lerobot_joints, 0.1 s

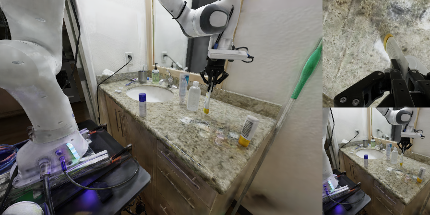R joints -23 21 -5 -100 3 120 -67, 572 -295 143, -3 0 -100, -60 80 2, 9. Camera -23 -515 330, 66 60 -45, 68 -73 2
{"j1.pos": -23.1, "j2.pos": 20.9, "j3.pos": -4.8, "j4.pos": -100.0, "j5.pos": 2.5, "j6.pos": 119.5, "j7.pos": -66.8, "grip.pos": 10}

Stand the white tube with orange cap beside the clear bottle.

{"j1.pos": -22.9, "j2.pos": 21.7, "j3.pos": -4.6, "j4.pos": -101.6, "j5.pos": 2.9, "j6.pos": 123.1, "j7.pos": -66.4, "grip.pos": 0}
